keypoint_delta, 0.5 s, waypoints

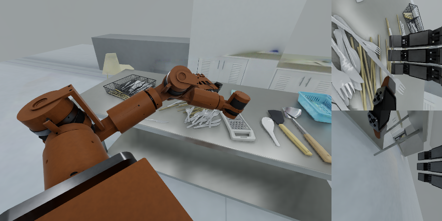R 644 738 -116, 39 80 45, -71 -5 70, 114, tips -129 -30 147, -227 -163 111, -203 -195 108, -176 -221 95. L 204 455 790, -4 100 5, -93 -6 36, 13, tips -134 69 119, -118 90 116, -86 107 114, -63 131 104. Base. Head 53 35. Camera 513, 0 57 82, 100 0 0

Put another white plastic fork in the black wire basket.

R500500500500500500500500500t500500500i500500500m500500500r501501501 L487485534495499493486501496t500500500i500500501m500501501 B500500499 E499500
